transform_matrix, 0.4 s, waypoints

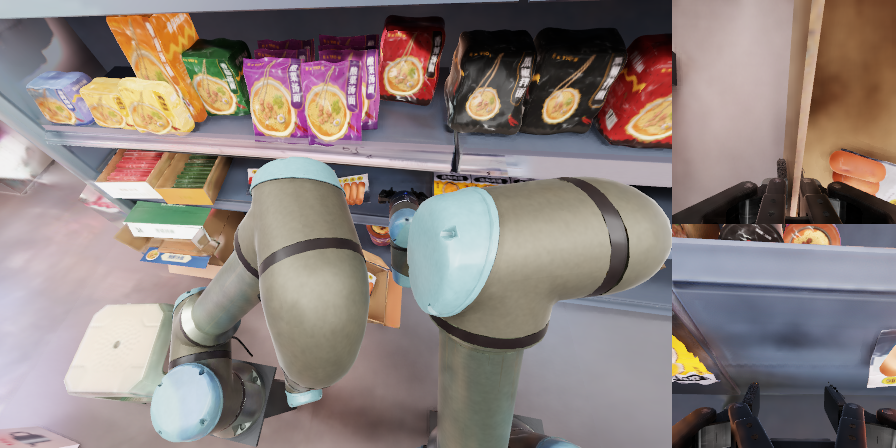R 626 -57 74, 81 1 -58, -2 100 -1, 60. L 277 113 -156, 17 8 -98, 98 -5 17, 7. Camera 71 0 761, 51 16 -85, 17 -98 -9
right matrix: -0.579 -0.020 0.815 0.626 -0.016 1.000 0.013 -0.057 -0.815 -0.005 -0.579 0.074; gripper: 0.060
left matrix: 0.036 0.985 0.169 0.277 0.996 -0.050 0.080 0.113 0.087 0.165 -0.982 -0.156; gripper: 0.007

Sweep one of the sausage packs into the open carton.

right matrix: -0.579 -0.020 0.815 0.626 -0.016 1.000 0.014 -0.057 -0.815 -0.005 -0.579 0.074; gripper: 0.059
left matrix: 0.029 0.994 0.109 0.301 0.997 -0.021 -0.070 0.118 -0.067 0.111 -0.992 -0.160; gripper: 0.000
